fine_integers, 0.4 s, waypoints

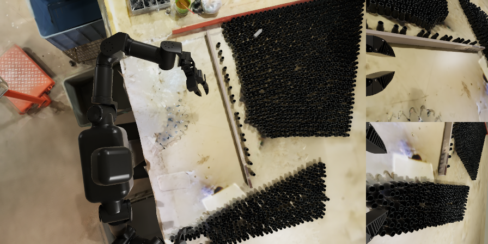R 370 -451 142, 76 29 -58, 36 -93 0, 94. L 509 283 142, 33 -57 -76, -94 -9 -33, 27. Camera 365 84 1476, 1 4 -100, 99 -15 0
36982,-45135,14241,-26099,-4811,-13492,9440,50906,28349,14171,19585,-19859,10050,2678

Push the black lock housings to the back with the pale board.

36982,-45135,14241,-26099,-4811,-13492,9440,51003,28359,14388,19562,-19882,10117,2692
